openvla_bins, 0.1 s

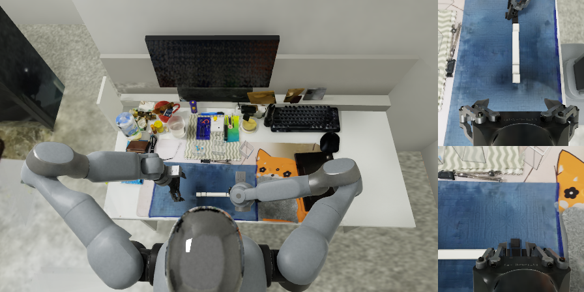R 89 209 1381, 2 9 100, 100 1 -2, 34. L -151 196 1325, 35 40 85, -1 91 -42, 101. Camera 1357, -1 -42 -91

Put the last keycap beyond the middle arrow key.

128 127 125 128 129 128 85 128 128 128 128 128 128 255
